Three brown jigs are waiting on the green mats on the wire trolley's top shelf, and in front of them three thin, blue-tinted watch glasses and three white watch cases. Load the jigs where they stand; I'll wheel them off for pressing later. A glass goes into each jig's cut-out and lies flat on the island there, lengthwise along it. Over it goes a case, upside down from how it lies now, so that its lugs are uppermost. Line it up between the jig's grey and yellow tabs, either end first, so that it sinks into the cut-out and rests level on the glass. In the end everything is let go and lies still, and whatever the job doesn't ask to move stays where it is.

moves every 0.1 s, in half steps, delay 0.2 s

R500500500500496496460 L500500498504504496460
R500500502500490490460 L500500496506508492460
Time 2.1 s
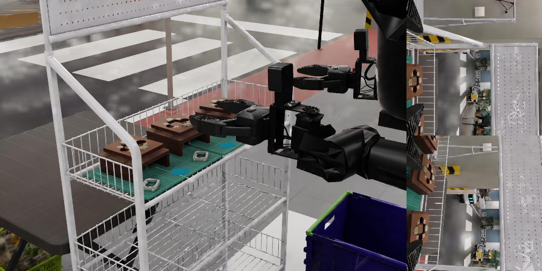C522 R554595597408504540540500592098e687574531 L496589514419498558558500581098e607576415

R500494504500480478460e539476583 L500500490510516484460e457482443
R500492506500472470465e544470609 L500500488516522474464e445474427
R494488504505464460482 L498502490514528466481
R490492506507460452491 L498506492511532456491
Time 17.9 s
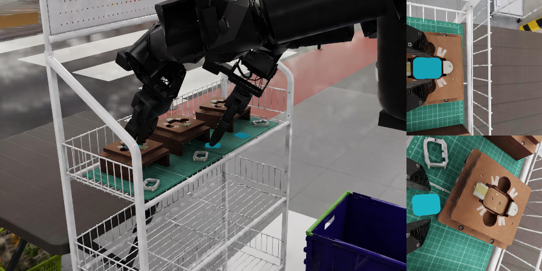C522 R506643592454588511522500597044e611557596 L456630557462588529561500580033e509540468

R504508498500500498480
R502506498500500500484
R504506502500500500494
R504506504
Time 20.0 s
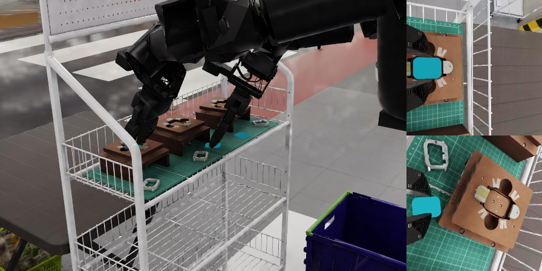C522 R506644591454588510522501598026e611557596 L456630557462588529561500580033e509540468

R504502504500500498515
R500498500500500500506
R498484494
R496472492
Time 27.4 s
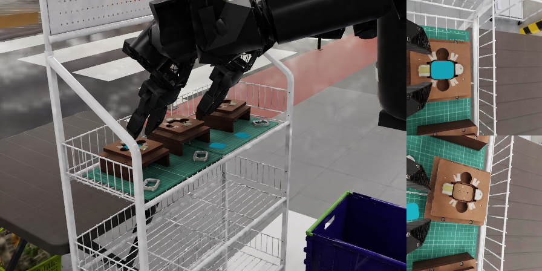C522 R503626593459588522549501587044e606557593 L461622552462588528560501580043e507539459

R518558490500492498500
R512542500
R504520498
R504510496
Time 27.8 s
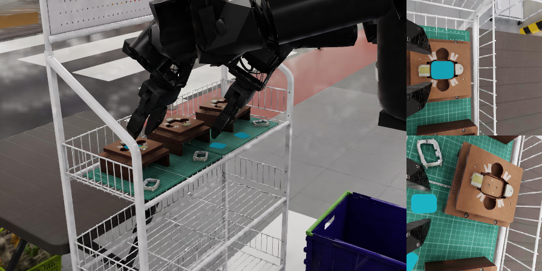C522 R509638592458589520542500591044e613560595 L461622552462588528560501580043e507539459

R502504496
R502504496
R502504496
R502504496
R502502498
hold
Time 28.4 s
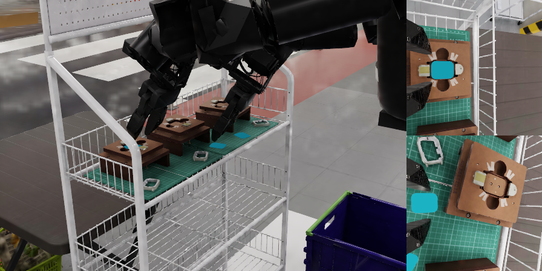C522 R510639592459589520542499591044e613560595 L461622552462588528560501580043e507539459

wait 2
R502508498498498500500
R502516496
R504520500500498498500
R504520498
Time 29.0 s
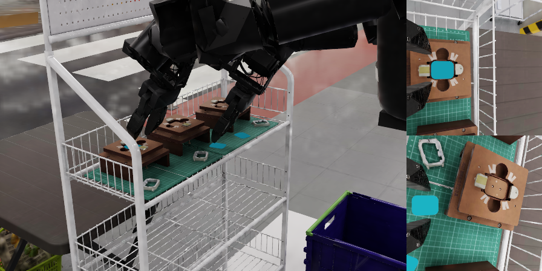C522 R510641591458589518541501591044e613561594 L461622552462588528560501580043e507539459

R502514498
R500510500
R500506500
R500504500
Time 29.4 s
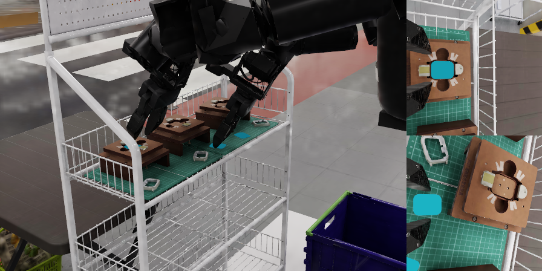C522 R510644591459589518540500592044e613561594 L461622552462588528560501580043e507539459

hold
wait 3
R500504500
hold
R502504500500498498492
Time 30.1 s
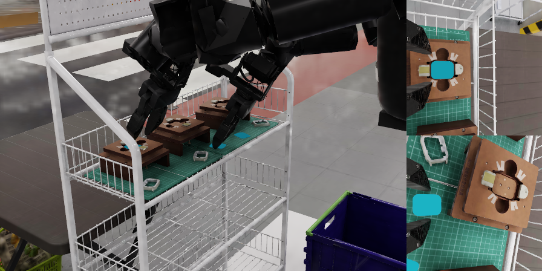C522 R510644591458589518540500591044e613561594 L461622552462588528560501580043e507539459

R502504500500498498492
R504504502500500498493
R506504504
R506504504
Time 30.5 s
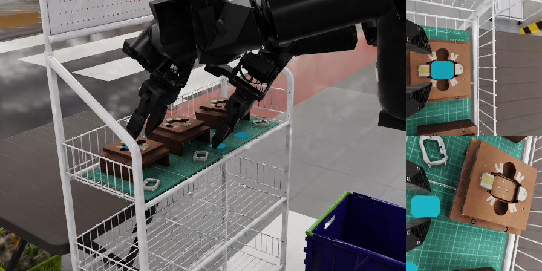C522 R509644590458589517540501592038e613561594 L461622552462588528560501580043e507539459

R506504504
R506504506
R506504506
R506504506
R506504504
R506504504
R504504504
R504504504
R506504504
R506504504
R504504504
R504504504
R506504504
R506504504
R504504504
R504504504502500500491
R506504504502500500491
R506506504502500500493
R506506504500500498495
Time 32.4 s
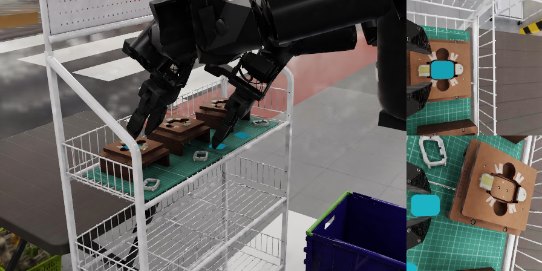C522 R509644590458589517540501592034e612561594 L461622552462588528560501580043e507539459

R506506504500500498495
R506506504500500498495
R506506504502500498505
R506506504
R506506504
R506506504
R506506504
R506506504
R506506504
R506506504
R506506504
R506506504
R506506504
R506506504
R506506504
R506502504
R504500502
R504498502
R502496500
R500496500
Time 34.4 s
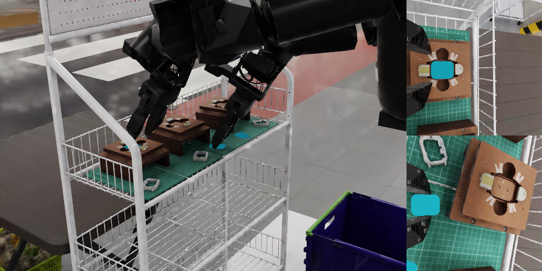C522 R510644591458589518540500592033e613561594 L461622552462588528560501580043e507539459

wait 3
R498496500
hold
R500494500
R500490500
R496492500
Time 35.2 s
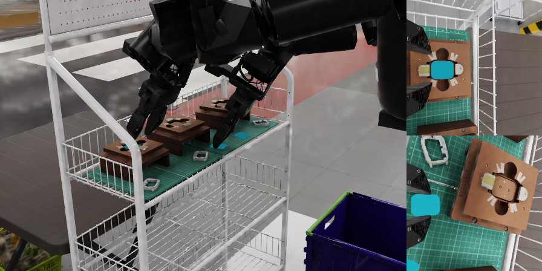C522 R510644591459590518540499592033e613561594 L461622552462588528560501580043e507539459

R494494500
R496496500
R496496500
R496496500
R496496500
R496498500
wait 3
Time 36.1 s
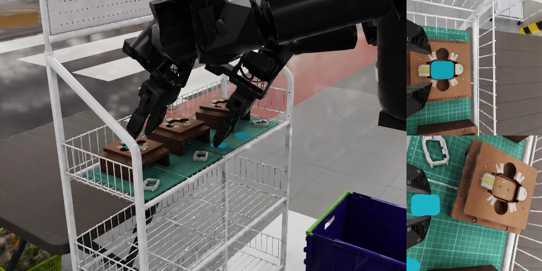C522 R510643590459589518540500592033e613561594 L461622552462588528560501580043e507539459

hold
R506488496
R512478492
R514452484498504500500
R518430478498510500500
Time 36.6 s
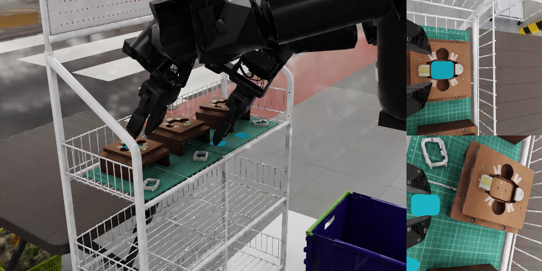C522 R510641590459589519540499592033e613561594 L461622552462588528560501580043e507539459

R468416488500516502500
R424420503500520502500
R390444520498520502500
R381474536500522500500
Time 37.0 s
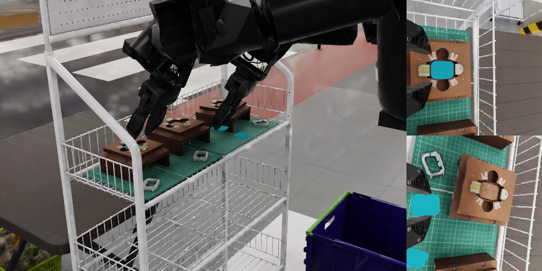C522 R505625588461589523550500587033e608558592 L461622552462588528560501580043e507539459

R405502539502520498500
R428516531502516500500
R462524529502512498500
R484518516500508498500
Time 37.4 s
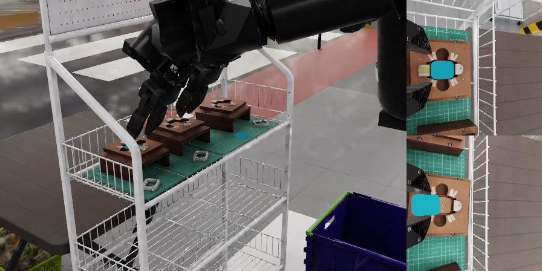C522 R486623593463589526560501580033e590550584 L461622552462588528560501580043e507539459

R496510510
R502504504
hold
hold
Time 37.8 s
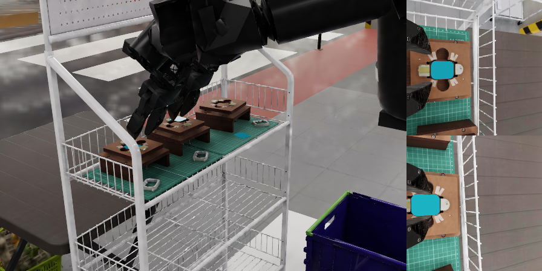C522 R482626596465589528564501577033e584546578 L461622552462588528560501580043e507539459

R500506500
R500508500
R502510498
R502512500
R502514498
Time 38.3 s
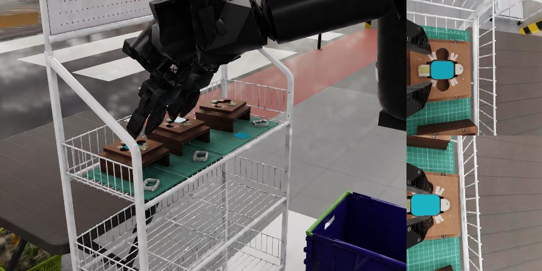C522 R482626596465589528564501577033e583546578 L461622552462588528560501580043e507539459

R504516498
R502514498
R504512500
R504508500e500492506
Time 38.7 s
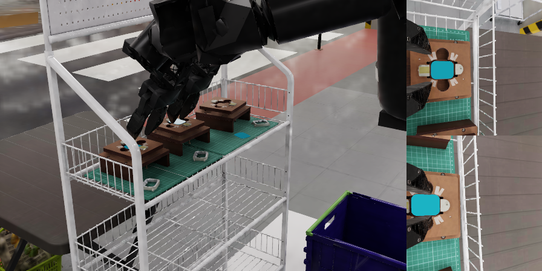C522 R482628596465589528564501577033e583546577 L461622552462588528560501580043e507539459

R502508500e498492506
R502502506
hold
hold
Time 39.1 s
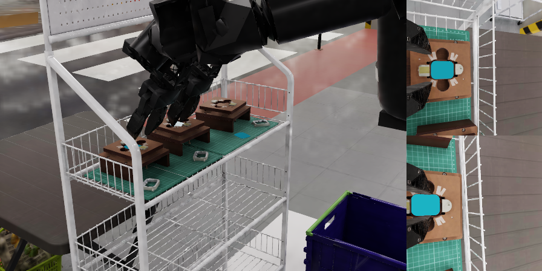C522 R482630596465589528564501577033e583545578 L461622552462588528560501580043e507539459

hold
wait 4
R500500500500498500514
R500500500500498500511
R500502500500500500508
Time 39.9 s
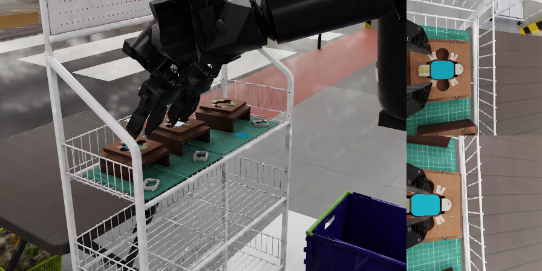C522 R482630596465589528564501577034e583545578 L461622552462588528560501580043e507539459

hold
hold
hold
hold
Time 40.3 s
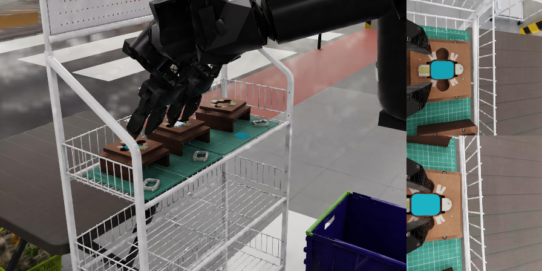C522 R482630596465589528564501577043e583545578 L461622552462588528560501580043e507539459

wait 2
R500484500
R500470500
R510466486500490502500
R522470474500480502500
R543492441500468502500
R555502419500460504500
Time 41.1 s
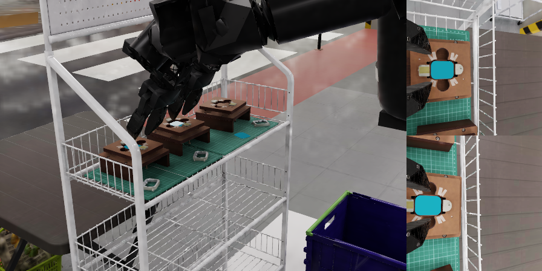C522 R484624594463589527558500581043e588547583 L461622552462588528560501580043e507539459

R559530407500454504517
R553548413502454504517
R543562435502462502512
R529566458502468500505
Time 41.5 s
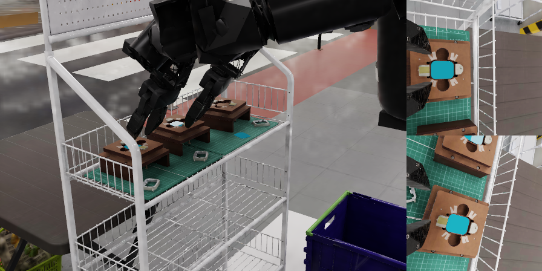C522 R493627579454587516534501594051e598552591 L461622552462588528560501580043e507539459

R518550482502480500500
R510534494502488500500
R504516502
R504506502
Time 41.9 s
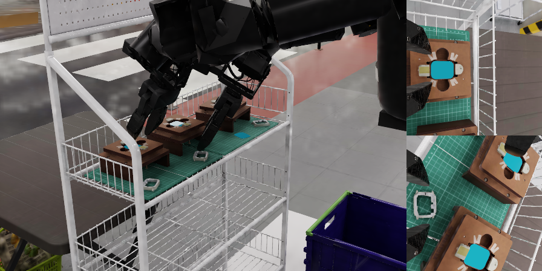C522 R498638571450586507514500599059e602555592 L461622552462588528560501580043e507539459

hold
hold
R500508502
R498516502500504500500
R500522500
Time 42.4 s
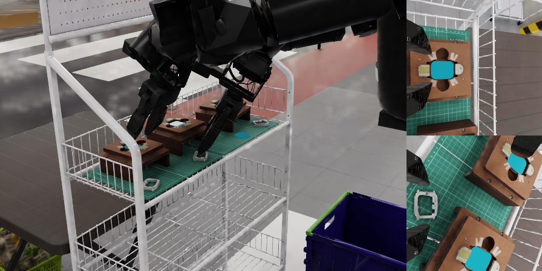C522 R498639571450586507513500599060e603555592 L461622552462588528560501580043e507539459

R500524496
R502520500
R502518498
R502512498
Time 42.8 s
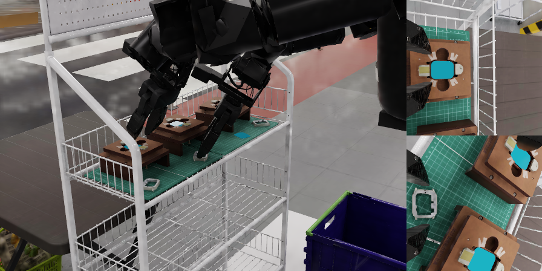C522 R498643571450586508515500599060e602556591 L461622552462588528560501580043e507539459

R502508498
R500504500498500500476
R500502498500500500476
R502502500500500500482
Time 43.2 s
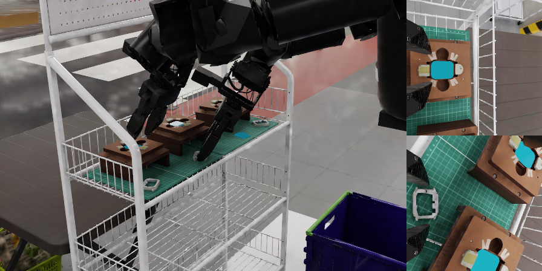C522 R498645571450586508515500599057e602557590 L461622552462588528560501580043e507539459

R500502498500500500486
R500502498500500498486
R502500498500500498486
hold
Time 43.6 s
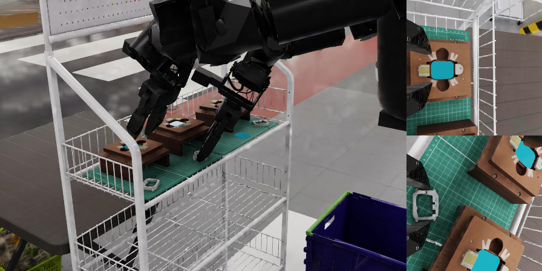C522 R497645571450586508515500599050e602557590 L461622552462588528560501580043e507539459

hold
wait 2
R500490500 L500500502508500500505
R500482502 L500500502514502502505
R496472500486508500490 L508500500528504502500
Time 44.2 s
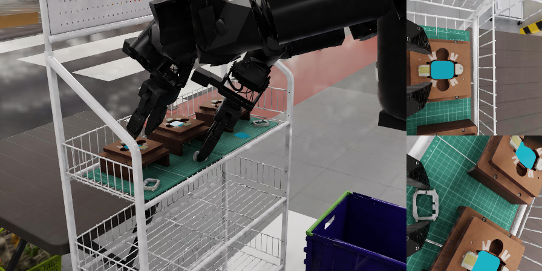C522 R498645571451587507515500599051e602557590 L461622552462588529560500580044e507539457

R496466500470514498490 L518498504542506499500
R498456504458520497490 L536494499554508499500
R498448508452526497490 L552486505564510501500
R496438506452526497490 L568484501566510501500
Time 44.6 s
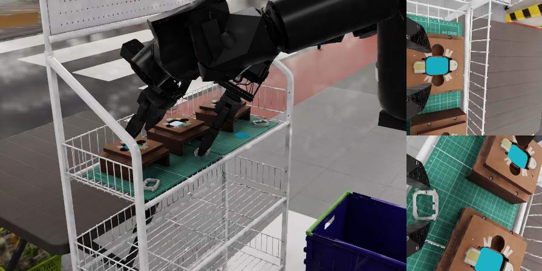C522 R499640569454589496521515597051e603555592 L462620553461577551563481576048e508543443

R502438502450526495490 L578482503566510499500
R504438500450526495490 L582482503566510499500
R504440504450526495490 L580482501564508499500e560572471
R504440500450526495490 L578482499564508499500e564582495
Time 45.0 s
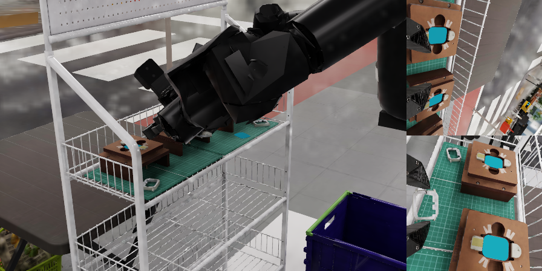C522 R500627568454584471539548579051e606554596 L474613555465540585569449552048e516552425

R504442502450526493490 L572482499566506499500
R506446496448524493490 L564486499564506501500
R504452498450526495490 L558492501560506499500
R504462496450526493490e528534488 L540494501558504501500
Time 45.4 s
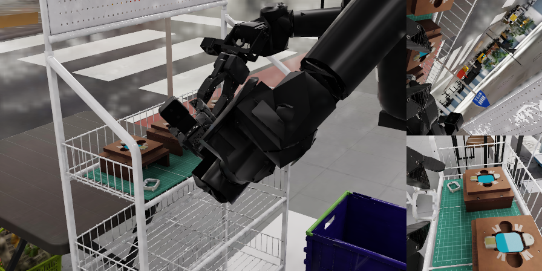C522 R501613566451571449553571547051e610555597 L490605557472492596572432515048e529568426

R504470492450524493490e526540482 L530496504556504501500
R498482490454522495490 L514502504544502501500
R498492492462518495490 L502506502534502502500
R498498494476512496490 L494506500520500500500
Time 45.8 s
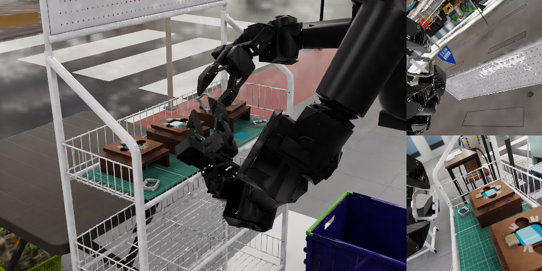C522 R501604564443551436561579509051e615561595 L500601558478450584572434480048e542582444

R498502498486508498490 L492504502510498500500
R498500500492504498490e502518484 L496502500
Re500514486
R496498500
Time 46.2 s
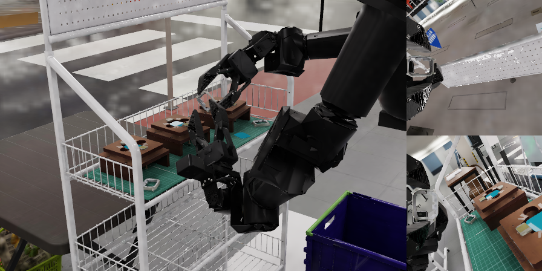C522 R501604563440542432563577492051e617564593 L500602558478439576572437470048e548585457

hold
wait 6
L500500508
L502500518
L506498526
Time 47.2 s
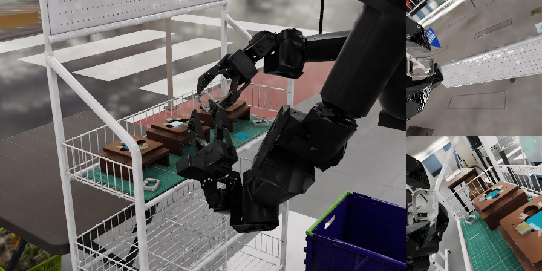C522 R501604563439542432563577490051e617566591 L500602558478439576572438470048e548585459

L506498528
L506498526
L508500522
L506500514
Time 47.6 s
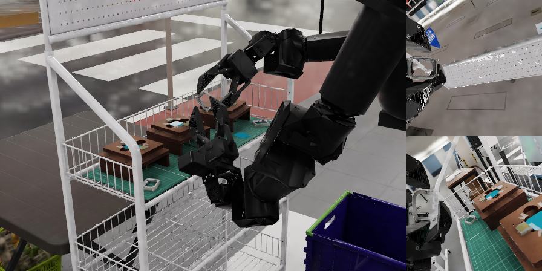C522 R501604563439542432563577490050e617566591 L501601564478438576572437470048e549584464

L504500508
L502502504500502500478
L502502502500502500478
L502500500498500500483
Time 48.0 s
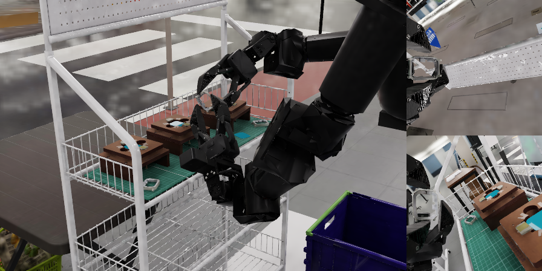C522 R501604563439542432563577490051e617566591 L501601566478438576572437470046e549584466

L502500500498500500490
L502502500500500500490
L502502500500500500490
hold
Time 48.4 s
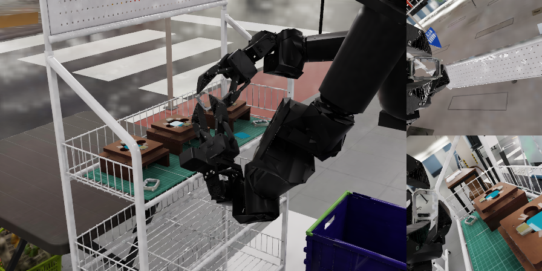C522 R501604563439542432563577490051e617566591 L501601566478439576572437470037e549584466

hold
hold
hold
R500500500500500500514
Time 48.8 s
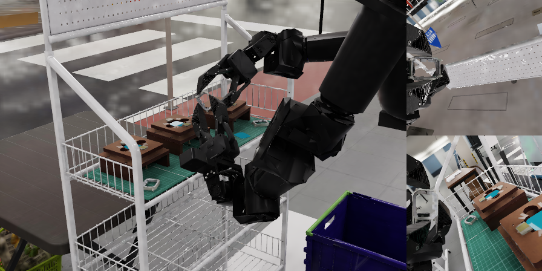C522 R501604563439542432563577490050e617566591 L501601566478439576572437470037e549584466

R500500500500500500511
R500500500500500500509
hold
hold
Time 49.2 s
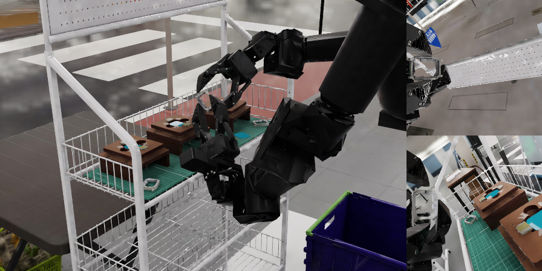C522 R501604563439542432563577490059e617566591 L502601566478439576572437470037e549584466

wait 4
R506496520 L498502492
R513494542 L494504482
R517500552514504494500 L490506488482496500490
R519508548528506488500e538506511 L488508498464492503490
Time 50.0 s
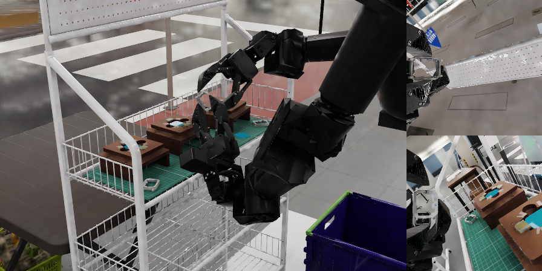C522 R503604567440542432564576490060e619565593 L501602564479439576572437470037e548584461

R539518563542508481500e556506515 L492508512456492503490
R555534585552512477500 L492510530448492501490
R567542603554510477500 L485512544444490503490
R569546597550506477500 L477514554442490505490
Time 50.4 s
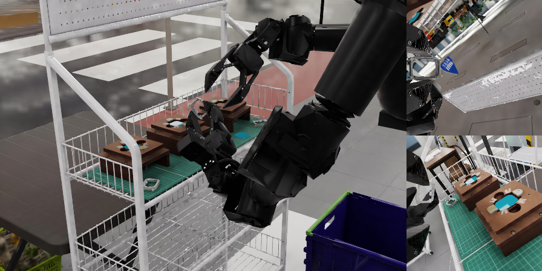C522 R509609580443564449573568504060e625564596 L497606566473464589574433496037e541581448

R571554601546508477500 L477518570438490505490
R571556599544508477500 L467520574436490505490
R573560599546508477500 L469520580434490505490
R571560597546508477500e528504498 L465520583430488507490
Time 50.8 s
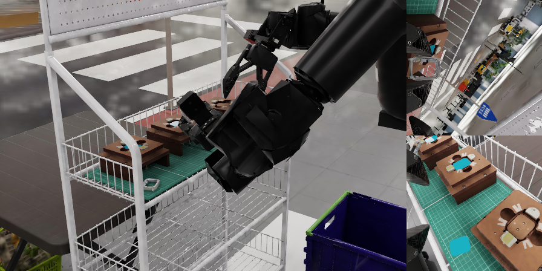C522 R523619603454587481584550521060e635561601 L491614577463509593573442535037e527571444

R569562591550510473500e518512490 L471516578430488507490e474454620
R565560587554512473500 L467516568430486507490e494452646
R547548555550508475500 L471512544440486505490
R532540532544508475500 L474500530450488507490
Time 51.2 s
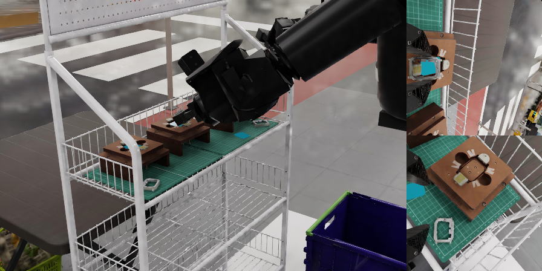C522 R538632626471594520593523528060e640561601 L485623592454554571570472566037e519561463

R510524508528504484500 L480504510464490505490
R502512498516502492500 L490498504480494502490
R498500504510502498500 L488502494490496500490
R496502494 L496498500
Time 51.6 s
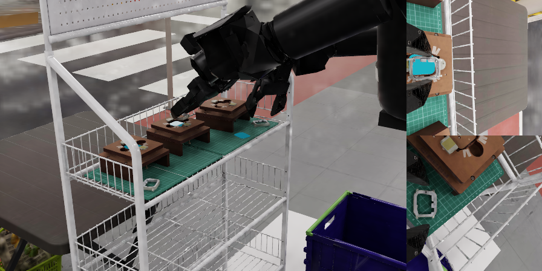C522 R545639634487587548597500526060e637565598 L482625597448572545564499576037e523552486

hold
hold
hold
hold
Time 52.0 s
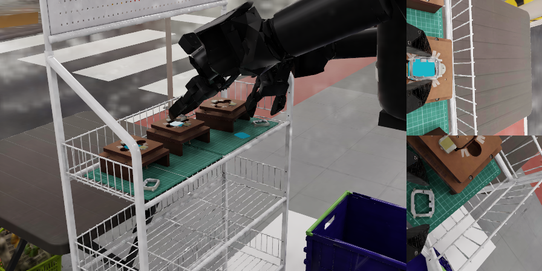C522 R545639633487586549597500526060e637566597 L481625596448573544564499577037e523551487

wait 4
R500508498 L500504500
R498514496 L500508500
R500520496 L502512500
R500524496 L502516500
R502520498 L502516500
R502516498 L500514498
